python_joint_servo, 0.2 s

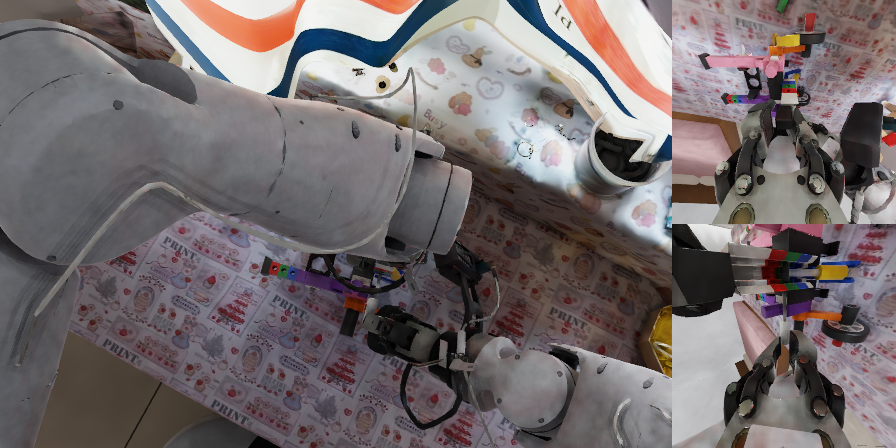R joints 21 -77 -63 -106 78 -20 -2, 300 53 123, 2 78 -62, 12 -62 -78, 10. L joints -42 -87 57 -98 -104 36 -17, 374 80 178, 0 2 -100, 20 -98 -2, 22. Camera 202 52 1030, 20 11 -97, 46 -89 0
right.servo_j([0.372, -1.347, -1.095, -1.850, 1.364, -0.355, -0.042])
right.gripper.move(0.010)
left.servo_j([-0.725, -1.526, 0.992, -1.710, -1.824, 0.621, -0.305])
left.gripper.move(0.022)

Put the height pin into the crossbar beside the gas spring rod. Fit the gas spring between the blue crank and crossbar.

right.servo_j([0.374, -1.349, -1.093, -1.842, 1.369, -0.353, -0.034])
right.gripper.move(0.000)
left.gripper.move(0.000)
